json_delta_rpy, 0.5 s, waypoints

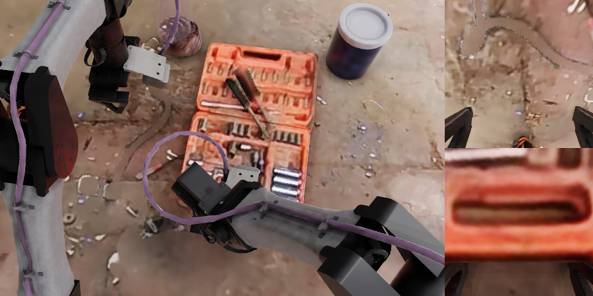R 232 8 14, 33 -1 -95, -5 -100 0, 89. L 427 253 118, -1 2 -100, -100 -8 1, 89. Camera -17 -6 792, 45 7 -89, 14 -99 0

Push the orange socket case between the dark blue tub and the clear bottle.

{"right": {"position": {"x": 80.7, "y": -4.5, "z": 8.8}, "rotation": {"roll": -0.7, "pitch": -10.0, "yaw": -3.0}}, "left": {"position": {"x": 0.0, "y": 0.0, "z": -0.1}, "rotation": {"roll": 0.0, "pitch": 0.0, "yaw": -0.1}, "grip": 1.00}}
